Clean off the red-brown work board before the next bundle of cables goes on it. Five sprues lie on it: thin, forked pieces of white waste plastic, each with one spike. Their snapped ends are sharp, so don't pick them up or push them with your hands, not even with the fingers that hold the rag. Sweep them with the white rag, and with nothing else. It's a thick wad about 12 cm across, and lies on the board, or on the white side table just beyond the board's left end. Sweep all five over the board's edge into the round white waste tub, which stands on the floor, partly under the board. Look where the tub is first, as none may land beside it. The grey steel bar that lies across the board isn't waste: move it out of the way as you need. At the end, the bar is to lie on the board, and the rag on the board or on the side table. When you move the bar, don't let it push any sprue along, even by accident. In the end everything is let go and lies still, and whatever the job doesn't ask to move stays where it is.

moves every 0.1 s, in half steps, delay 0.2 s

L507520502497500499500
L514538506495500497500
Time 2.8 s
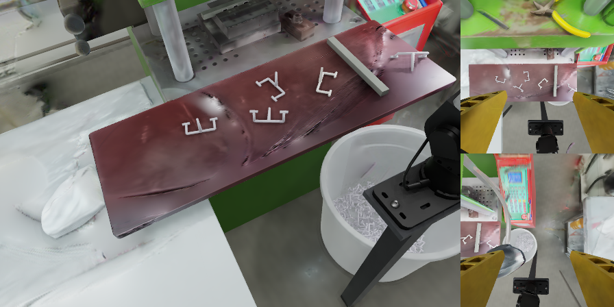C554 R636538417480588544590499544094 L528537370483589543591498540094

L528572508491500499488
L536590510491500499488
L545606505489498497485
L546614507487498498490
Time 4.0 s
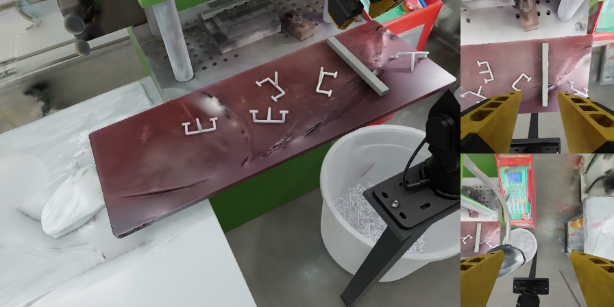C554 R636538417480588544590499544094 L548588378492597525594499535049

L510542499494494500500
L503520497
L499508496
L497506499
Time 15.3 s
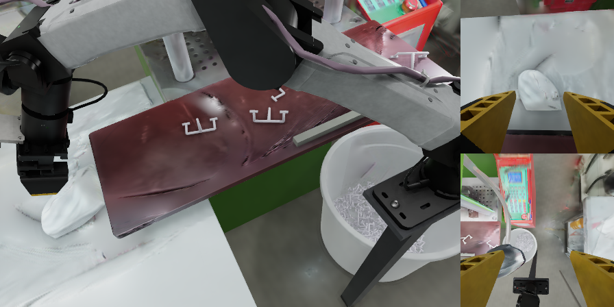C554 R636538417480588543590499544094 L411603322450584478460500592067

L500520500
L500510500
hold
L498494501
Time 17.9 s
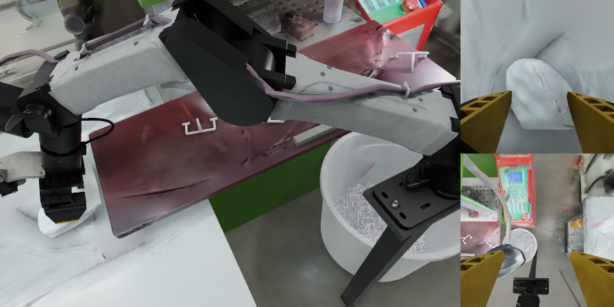C554 R636538417480588543590499544094 L410622321458589482461500592076

L515530500500500492500
L516530499500500492500
L516530499500500492460
L516530499500500492460
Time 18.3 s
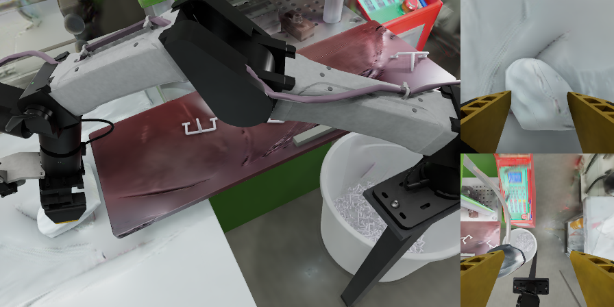C554 R636538417480588543590499544094 L409623321457589482460499592076

L522534497498500488460
L524540497498500486460
L524538497498500488460
L522538497499500490460
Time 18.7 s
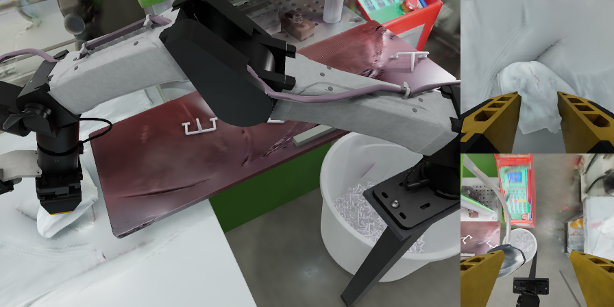C554 R636538417480588543590499544094 L408621321455588482460498592045

L525540499498500488490
L527540498500500485490
L527538498500500485490
L523538499498500488490
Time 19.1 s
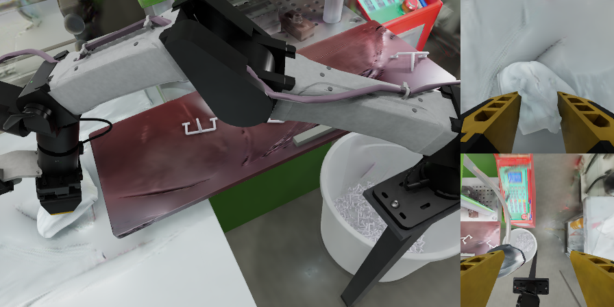C554 R636538417480588543590499544094 L408621321455588482460498592045

L522536497498500488490
L522536497498500488490
L523536499498500488490
L523536499498500488490
L523516499499500490490
L522494497498500492490
L522472497496500495490
L522448497495500497490
L518424498494500502490
L512402498494500506490
L504376501493500513490
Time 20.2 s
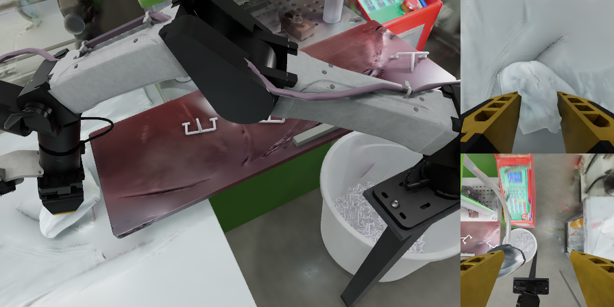C554 R636538417480588543590499544094 L410621321457589482460499592045

L499352503491498519490
L498326507491496524490
L499308511490496528490
L504304513491494530490
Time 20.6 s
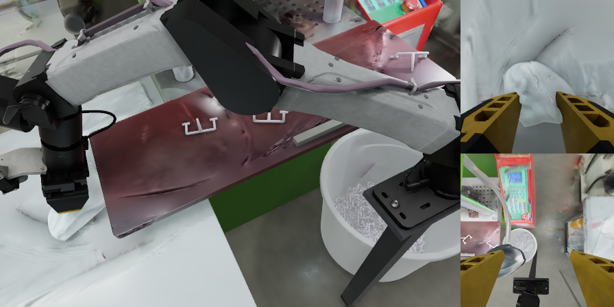C554 R636538417480588543590499544094 L414616319461590480459503591045

L513306521492492528490
L539324530496480520490
L555338535501470516490
L568362544508456512490
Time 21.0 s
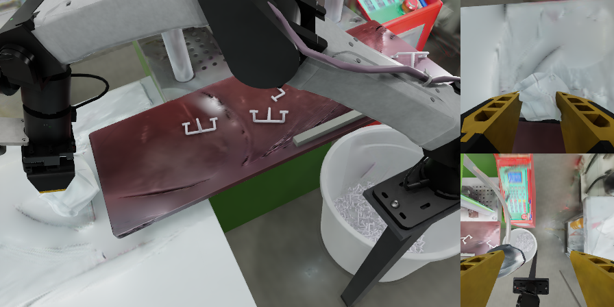C554 R636538417480588543590499544094 L417601320458588476457504590045

L574378548514446510490
L575392552518438511490
L576402556523436512490
L582412562524436509490
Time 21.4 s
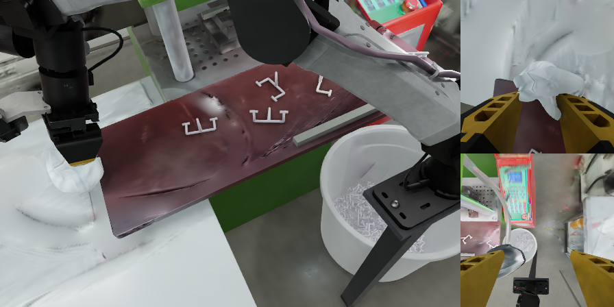C554 R636538417480588543590499544094 L430594325473591469439509579045

L579418566526436511490
L561416556524444516490
L548414548520452517490
L533418534515468516490
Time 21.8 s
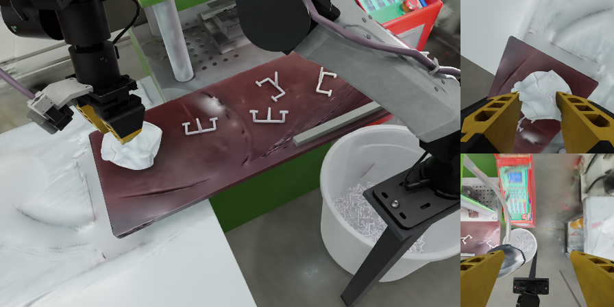C554 R636538417480588543590499544094 L444594331492595469419512557045

L518426524510482518490
L505430517508492519490
L504428513505498517490
L504428513503500516490
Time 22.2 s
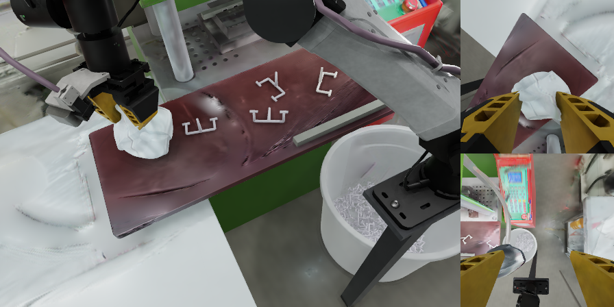C554 R636538417480588543590499544094 L449592334497596473410509542045

L504428511503502516490
L501432510503502516490
L500444506502502514490
L500464500500502508490
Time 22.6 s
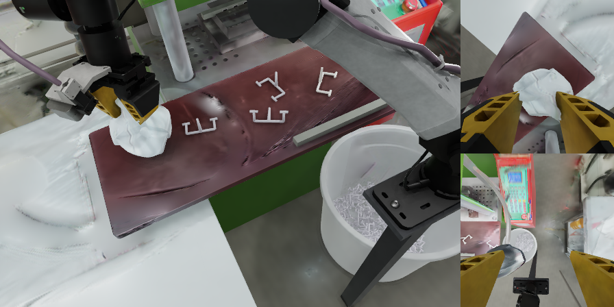C554 R636538417480588543590499544094 L449587336494596475409505542045

L499486498
hold
L499504496
L497504499
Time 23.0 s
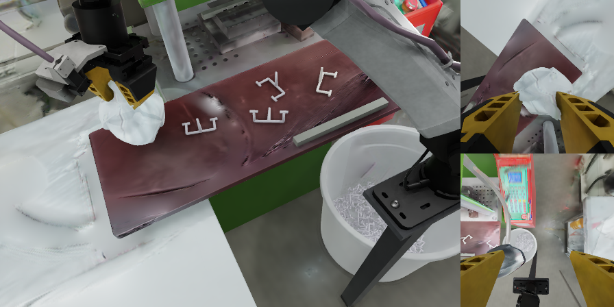C554 R636538417480588543590499544094 L450582336490596476409501542045

L497504499
L497504499
L497504499
L498504501
